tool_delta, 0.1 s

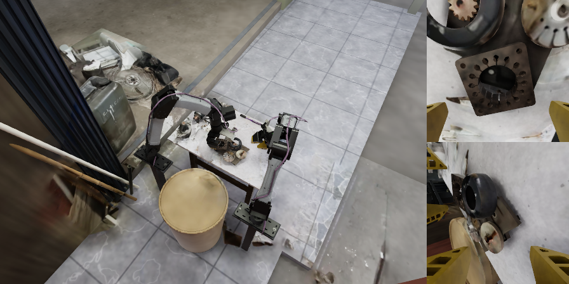R 226 1093 786, -73 68 7, 68 73 4, 55. L 28 1106 823, 12 99 -4, -38 0 -92, 94. Camera 1172, 0 81 59, 100 0 0

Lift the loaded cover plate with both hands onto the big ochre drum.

R500500500500500500499 L497501503499500502501
